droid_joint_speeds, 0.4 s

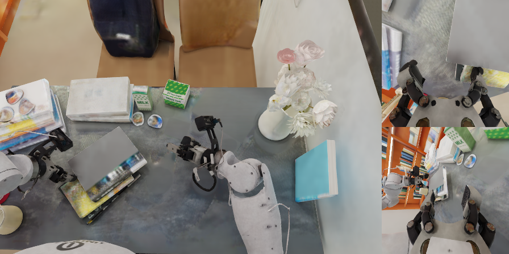R joints -90 -65 86 -103 -14 -15 54, 397 -109 128, 46 82 -34, 38 -52 -76, 68. L joints 83 -38 -66 -115 49 -8 -68, 343 273 61, 28 -15 -95, -66 -75 -8, 113. Camera 161 -176 871, 37 2 -93, 1 -100 -2

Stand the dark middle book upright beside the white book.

[0.80, -0.44, -0.45, 1.32, 0.39, -0.21, 0.47, 0.43, 0.00, 0.00, 0.01, 0.00, 0.00, 0.00, 0.00, 0.06]
